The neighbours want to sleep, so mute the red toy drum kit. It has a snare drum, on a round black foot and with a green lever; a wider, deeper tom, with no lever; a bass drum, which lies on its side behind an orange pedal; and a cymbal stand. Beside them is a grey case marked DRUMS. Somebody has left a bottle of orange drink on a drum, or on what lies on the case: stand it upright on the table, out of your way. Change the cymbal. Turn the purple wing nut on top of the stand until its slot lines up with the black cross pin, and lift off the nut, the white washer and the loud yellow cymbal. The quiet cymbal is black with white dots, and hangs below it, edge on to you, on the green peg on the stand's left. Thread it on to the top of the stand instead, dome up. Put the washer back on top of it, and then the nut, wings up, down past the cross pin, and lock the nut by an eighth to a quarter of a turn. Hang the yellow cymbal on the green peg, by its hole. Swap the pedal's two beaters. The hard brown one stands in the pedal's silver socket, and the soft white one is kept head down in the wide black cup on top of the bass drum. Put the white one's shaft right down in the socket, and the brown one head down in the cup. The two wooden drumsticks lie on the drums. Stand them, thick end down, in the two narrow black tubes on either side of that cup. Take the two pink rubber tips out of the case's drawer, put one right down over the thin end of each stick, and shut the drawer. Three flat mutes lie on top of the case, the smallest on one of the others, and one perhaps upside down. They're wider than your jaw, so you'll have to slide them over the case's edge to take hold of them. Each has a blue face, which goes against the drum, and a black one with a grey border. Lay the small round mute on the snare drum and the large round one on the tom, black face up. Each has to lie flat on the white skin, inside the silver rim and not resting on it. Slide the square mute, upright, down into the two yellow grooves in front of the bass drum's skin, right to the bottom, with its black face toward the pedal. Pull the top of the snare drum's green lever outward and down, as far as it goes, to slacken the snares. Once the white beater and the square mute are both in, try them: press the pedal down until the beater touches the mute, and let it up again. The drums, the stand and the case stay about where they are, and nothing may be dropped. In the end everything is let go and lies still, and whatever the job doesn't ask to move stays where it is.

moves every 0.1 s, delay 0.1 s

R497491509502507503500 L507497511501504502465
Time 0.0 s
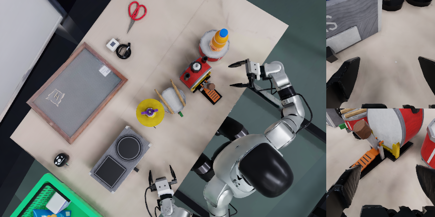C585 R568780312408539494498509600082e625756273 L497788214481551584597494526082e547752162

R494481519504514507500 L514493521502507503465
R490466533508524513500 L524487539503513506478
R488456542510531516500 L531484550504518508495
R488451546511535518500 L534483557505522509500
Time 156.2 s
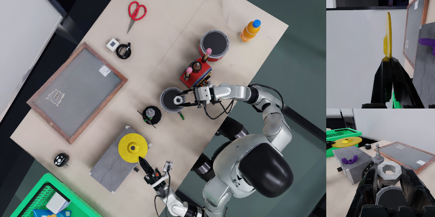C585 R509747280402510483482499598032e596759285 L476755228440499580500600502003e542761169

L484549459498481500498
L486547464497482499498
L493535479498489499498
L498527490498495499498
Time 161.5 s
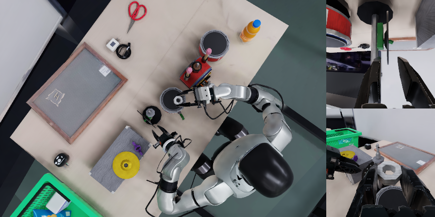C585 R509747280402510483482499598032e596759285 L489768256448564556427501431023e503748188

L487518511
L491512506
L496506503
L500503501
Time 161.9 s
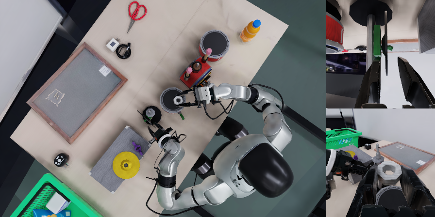C585 R509747280402510483482499598032e596759285 L484773259447564555428500430023e504751191

L501502501
L501501501500501500477
L502501501500501500477
L501501501500500500489
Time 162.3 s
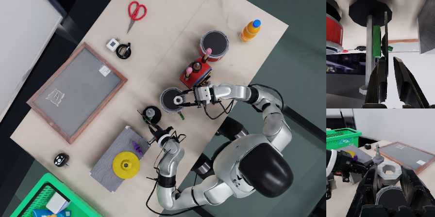C585 R509747280402510483482499598032e596759285 L484773259447564555428500431007e504751191

hold
hold
hold
hold
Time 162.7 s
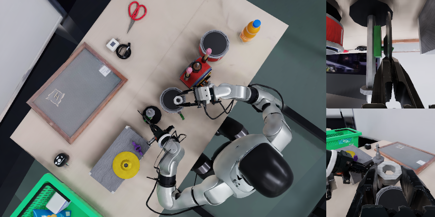C585 R509747280402510483482499598032e596759285 L485773260447564555428500431003e504751191

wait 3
L498498498
L496496496
L493495493
L490494490
L487494488
L485493486
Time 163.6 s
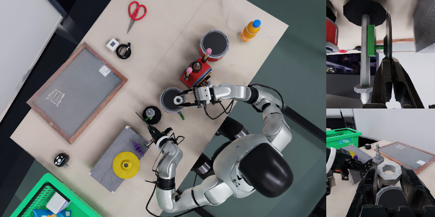C585 R509747280402510483482499598032e596759285 L483773258447564555428499431003e503749189

L489493491
L495494496
L501486497
L503479494
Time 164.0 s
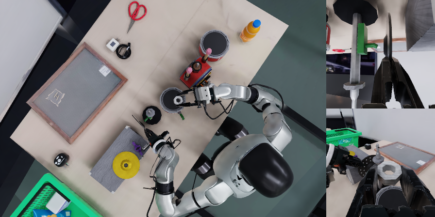C585 R509747280402510483482499598032e596759285 L479772254447564555428499431003e504747186

L497462495508498498498
L490450498515496495498
L481441500527492490498
L477437502536490486498
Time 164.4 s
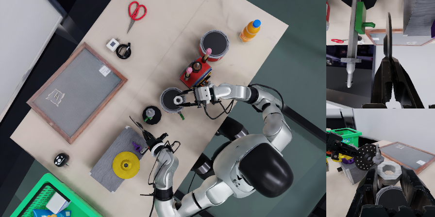C585 R509747280402510483482499598032e596759285 L478759252447560560430509429003e503741183

L479438501542488482498
L484439501545488479498
L495450501544491477498
L502459500544492476498
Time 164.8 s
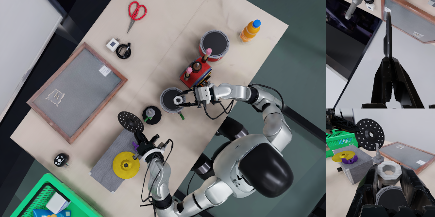C585 R509747280402510483482499598032e596759285 L472742253449539577447556436003e506746181

L514475503542495474498
L522485507541498473498
L532504514535503472498
L540520520531507472498
